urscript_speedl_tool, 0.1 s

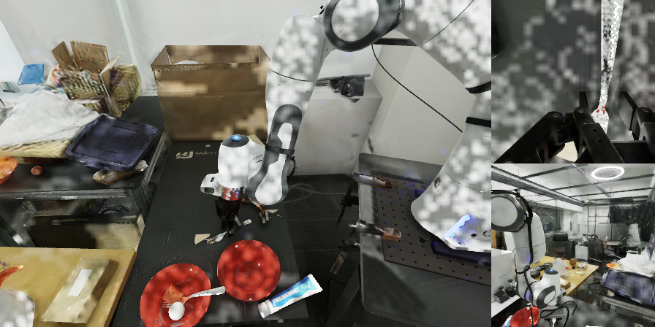R -62 705 518, -10 99 -7, 56 0 -83, 36. Camera 725, 0 63 78, 100 0 0

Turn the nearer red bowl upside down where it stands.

speedl(in_tool([0.003, 0.002, 0.002, 0.00, 0.00, 0.00]), a=5)
rq_move(151)
